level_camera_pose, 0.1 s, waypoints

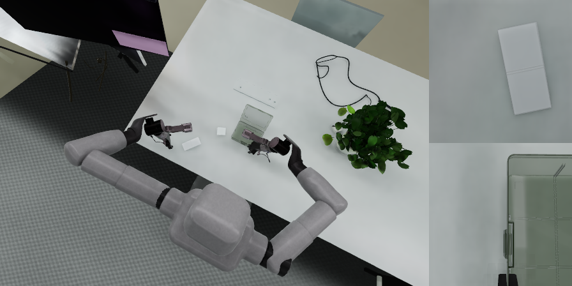R 198 1230 285, -42 88 21, 46 0 89, 1. L -253 1203 312, 9 100 1, 21 0 -98, 62. Camera 1271, 0 97 24, 100 0 0
R550808321458588521546500589001 L437801328509600501521500402062

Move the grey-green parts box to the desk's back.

R550808321458588521544500590000 L437801328509600502521500402063
